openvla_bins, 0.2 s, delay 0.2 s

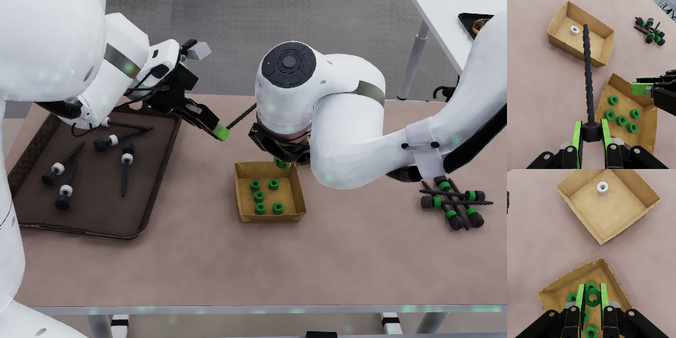R 58 -21 954, 3 34 94, 91 37 -16, 21. L -70 -73 979, 69 50 53, 51 19 -84, 25. Camera 709, 8 -73 -67

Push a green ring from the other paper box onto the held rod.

131 107 137 107 112 143 0 128 128 128 128 128 128 0
